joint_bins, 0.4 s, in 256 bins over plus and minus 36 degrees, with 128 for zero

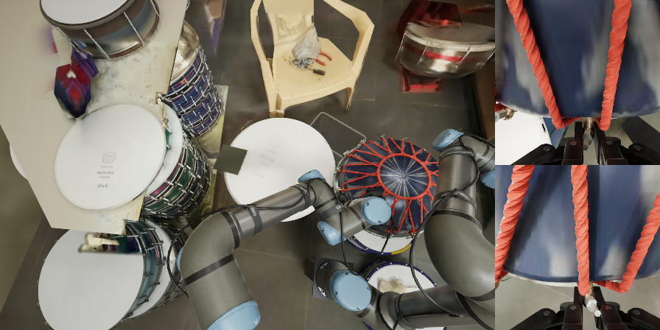R joints -116 -113 -89 -70 95 -143, 510 -644 585, 1 13 -99, 89 44 6, 14. L joints -143 -109 -99 -56 95 -1, 278 -281 579, 13 -7 -99, -79 -62 -7, 14. Camera 108 15 1541, 30 13 -94, 17 -98 -8

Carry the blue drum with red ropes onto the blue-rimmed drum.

121 124 132 127 128 120 1 122 121 137 126 128 122 0
